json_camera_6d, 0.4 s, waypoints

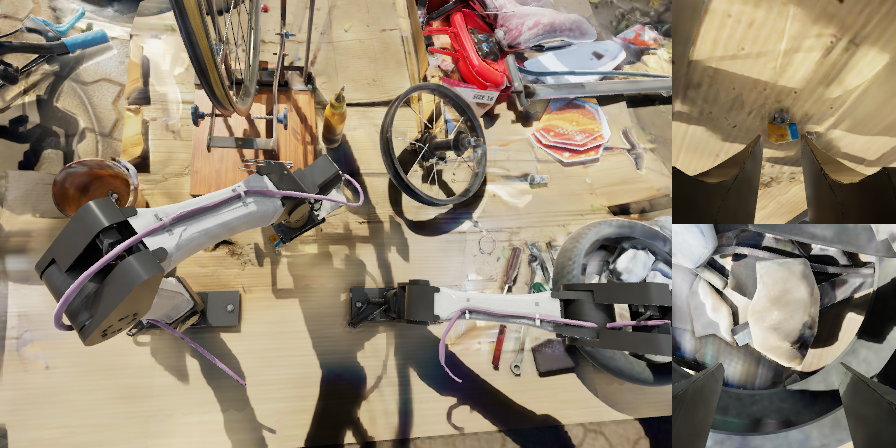R 682 208 675, 32 11 94, 28 94 -21, 85. L -115 15 705, -2 19 98, 52 84 -16, 28. Camera 712, 12 -26 -96
{"right": {"position": [0.682, 0.208, 0.675], "rotation": [0.902, -0.336, -0.270, 0.285, 0.935, -0.211], "gripper": 0.085}, "left": {"position": [-0.115, 0.015, 0.705], "rotation": [0.853, -0.509, 0.115, 0.522, 0.839, -0.156], "gripper": 0.028}}

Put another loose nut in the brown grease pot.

{"right": {"position": [0.682, 0.208, 0.675], "rotation": [0.902, -0.336, -0.271, 0.285, 0.935, -0.211], "gripper": 0.085}, "left": {"position": [-0.116, 0.017, 0.720], "rotation": [0.853, -0.510, 0.115, 0.522, 0.839, -0.155], "gripper": 0.028}}
